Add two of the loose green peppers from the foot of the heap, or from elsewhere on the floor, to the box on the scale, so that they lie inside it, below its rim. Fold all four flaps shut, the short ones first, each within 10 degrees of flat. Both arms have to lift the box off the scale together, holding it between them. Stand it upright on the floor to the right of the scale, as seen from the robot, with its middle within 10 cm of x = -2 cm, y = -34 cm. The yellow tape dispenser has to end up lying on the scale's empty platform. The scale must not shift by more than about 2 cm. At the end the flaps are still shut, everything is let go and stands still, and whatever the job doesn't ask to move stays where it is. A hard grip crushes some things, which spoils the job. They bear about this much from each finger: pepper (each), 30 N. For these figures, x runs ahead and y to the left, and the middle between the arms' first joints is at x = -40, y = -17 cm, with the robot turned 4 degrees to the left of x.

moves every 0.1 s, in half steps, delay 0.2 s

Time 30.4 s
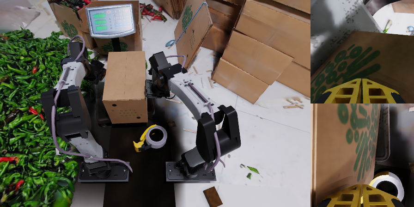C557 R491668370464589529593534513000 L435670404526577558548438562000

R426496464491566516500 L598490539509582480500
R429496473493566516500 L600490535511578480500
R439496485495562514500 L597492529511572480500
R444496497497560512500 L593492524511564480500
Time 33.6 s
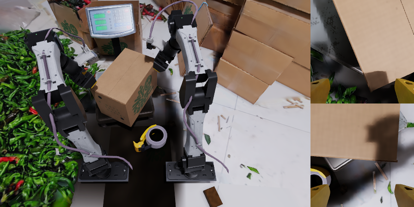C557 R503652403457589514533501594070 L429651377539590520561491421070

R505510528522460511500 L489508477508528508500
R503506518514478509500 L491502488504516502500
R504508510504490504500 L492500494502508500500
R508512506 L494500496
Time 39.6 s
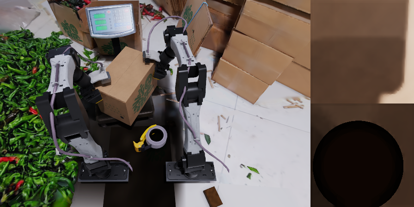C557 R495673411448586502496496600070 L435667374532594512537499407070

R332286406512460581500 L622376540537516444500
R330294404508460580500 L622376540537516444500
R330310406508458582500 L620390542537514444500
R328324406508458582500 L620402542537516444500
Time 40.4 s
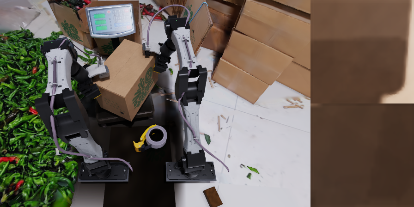C557 R496663411449586506497492600069 L436659374532594513538500407070

R330328402508458582500 L620406538537516444500
R330330402508458582500 L620406538537516444500
R339330400506460580500 L626406538537516444500
R347332399506462580500 L632406538537518444500
R367334396506466580500 L648406539537522444500
R387332391506470580500 L660406538537526444500
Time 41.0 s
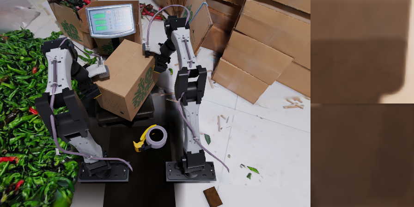C557 R496663412449586505497492600069 L436659374532594513538499407070

R413312386512478581500 L681404533537534442500
R433292387522482579500 L695402527535536438500
R449284391530486580500 L709400522533538435500
R455288396532488580500 L719400516531540435500
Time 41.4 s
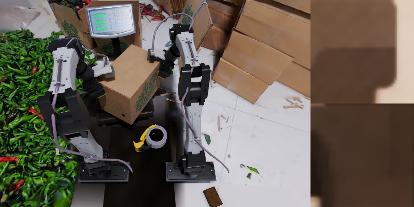C557 R503671409449586501503501600069 L442660375531595510533499405069

R463302402534492578500 L730398509527542433500
R464316408534492576500 L734398501523544433500
R468324416536496576500 L740396495519548431500
R469328426541498574500 L747396492517548431500
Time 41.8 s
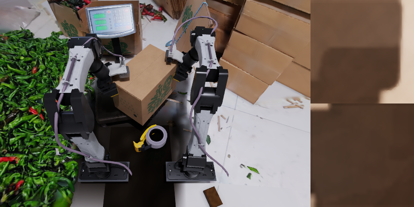C557 R523667401450586510516498599069 L457659376533594507520500402069

R471330433543500572500 L751396484513550431500
R471332443547502568500 L754394474511552428500
R468336450551502566500 L750392466507550430500
R468340460553504563500 L746392458505550430500
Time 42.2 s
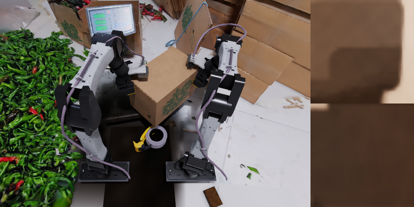C557 R546667392453586518532498595069 L477659378534594502505500400068

R461344470553504559500 L739390449503550430500
R455346480555502555500 L731388441499548432500
R444350491558500553500 L721388434497546432500
R442352505560500549500 L715390432497544432500
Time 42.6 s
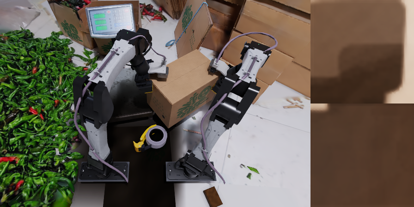C557 R567666382456586525546497589069 L497659379535594496489500401068

R431376521560496545500 L703406432495540432500
R424398530560494545500 L696424427493538432500
R404422542558488547500 L678438422491536432500
R392442549558484549500 L668448418487534433500
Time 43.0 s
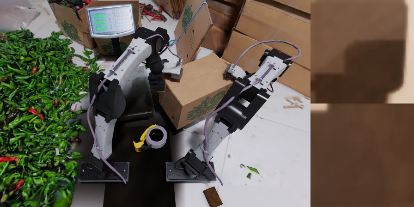C557 R581666375460586531556496583069 L510660380534594493478501402068

R375450554556480551500 L652454413485530433500
R365454556554478553500 L644458411483528433500
R363454556554478553500 L642454409483528433500
R359456555551478554500 L640442409483528433500
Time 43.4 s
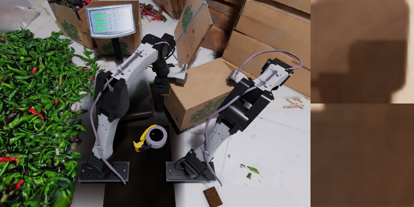C557 R586675374464586535560493580069 L515669382534594494474503403068

R359452555551478554500 L642430411485528431500
R361450558551476554500 L646426413487528429500
R361446558551478556500 L646420415487528429500
R361444558549478556500 L648416415487528429500
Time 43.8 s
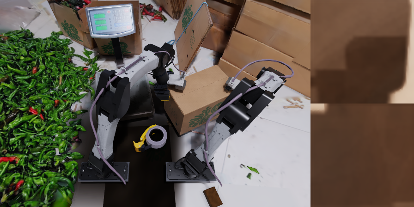C557 R586684374464586535560493580069 L515679381533594492474501403068

R359440555549478556500 L648410417489528429500
R361436558549478556500 L650408419489528429500
R372450548542480552500 L634426426489524439500
R382464538534480548500 L619448434488520449500
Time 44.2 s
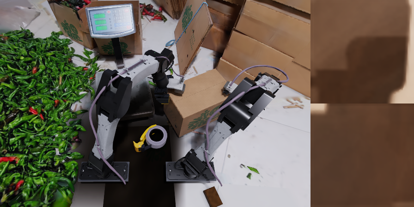C557 R586691374464586535560493580069 L515687381534594492474502404068

R392478531526482541500 L603470439488516459500
R405488524522484535500 L591488448488514467500
R405470530524486535500 L592470452490514465500
R405466530526486535500 L596462454492514464500
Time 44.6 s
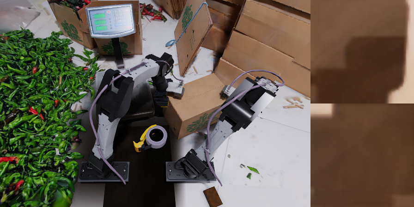C557 R585697373462587532559496581069 L515692380532594491474499404068

R405464530526486535500 L596462454492514462500
R405464530526486535500 L596462454492514462500
R405464530524486535500 L596462452492514464500
R405464530524486535500 L596462452492514464500
R405464530524486535500 L596462452492514462500
R404464532524486535500 L596462452492514462500
R431474523521488525514 L566480465493510474514
R457482514515490517508 L535498478495504486508
R486490503510494508500 L503514482494502498500
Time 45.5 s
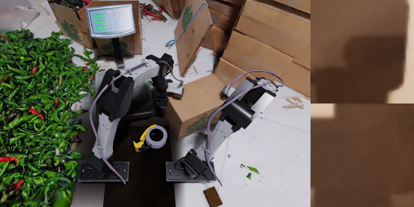C557 R585697373461586533559496581072 L515692380532594491474500404072

R516502493502498496500 L469528489496498510500
R528486491504498498500 L460514496498498508500
R535470490 L458496500
R541436486506498496500 L458452506
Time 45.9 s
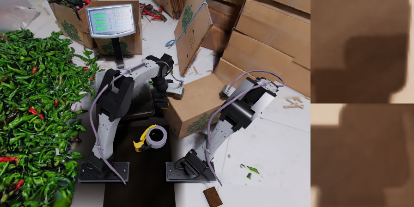C557 R584696373459585534558496581078 L515693380533594490473499404077

R537408482506496494500 L466414506
R515390475505490484471 L459380514512502499500
R497382472505484472471 L441366515514500497500
R446396457494468458487 L404376507514496499500
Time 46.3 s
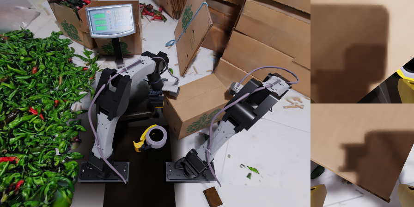C557 R589686369457584533559499581070 L508689379529594484475491404077

R404404445482456447500 L382392502514494501500
R369436440477444443500 L364416494512492503500
R355472429471440445500 L358432491512492505500
R360498421476438447500 L353446485514490509500
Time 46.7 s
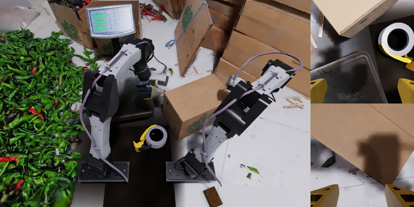C557 R580670365467591525545492589049 L492672379530594485481490402077

R364506419482438449500 L347460475512488511500
R367510424496434452500 L345468469511486513500
R371514428506432456500 L345472467511484515500
R375528432514430465500 L345472465513482517500
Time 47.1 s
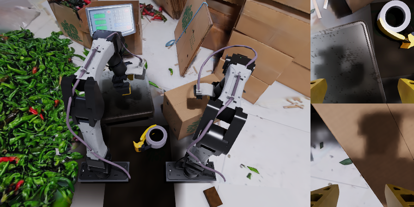C557 R552667355484598507506494600049 L467663379530595492493494400077

R377540436517430473500 L346474463515480519500
R389570441507436478500 L346476461515480521500
R400592445499446478500 L348476459515480523500
R424622456491462478500 L362478459513482523500
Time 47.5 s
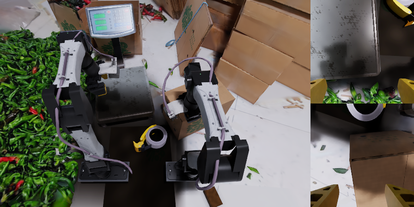C557 R529669347494599510465488593049 L445658376527596502508500400077

R442640465487474475500 L372480462513484525500
R465646474485486479500 L405482470511490523500
R481642479487492485500 L433482477509494520500
R497608482490496492500 L465484486507500516500
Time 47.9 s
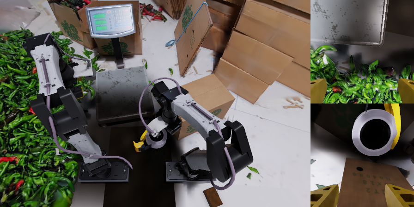C557 R509690341498600506436495577049 L418655371518598513525508403077

R507578482492496494500 L480484491507502512500
R509542482494496496500 L488486493506502510500
R507522484496496496500 L490484494506502510500
R507512486 L492486496506502510500
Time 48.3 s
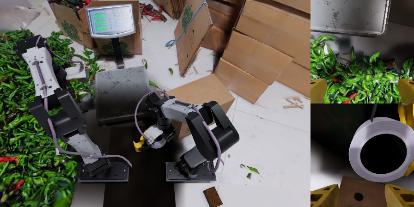C557 R507706340502600501435500576049 L413655369515598514526510404077

R507510488 L492486496506502510500
R507508488 L494488496504502508500
R507508488 L496494496
R506506490
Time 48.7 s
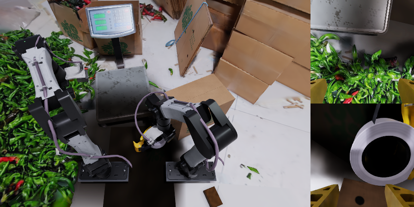C557 R507708340502600499435502576049 L412653369512598516525513404077

R504502494
hold
hold
R502496504
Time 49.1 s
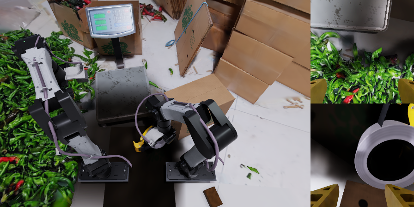C557 R508709338503600498434504575049 L412653369510598516524513404077

R502498504
R502498504
hold
hold
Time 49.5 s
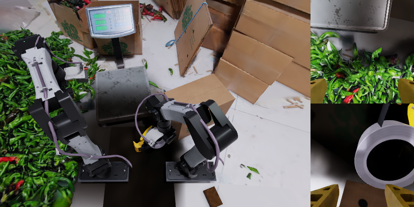C557 R508709338503600499434503575049 L412653369510598516524513404077

hold
R500518498
R498538496
R500558492
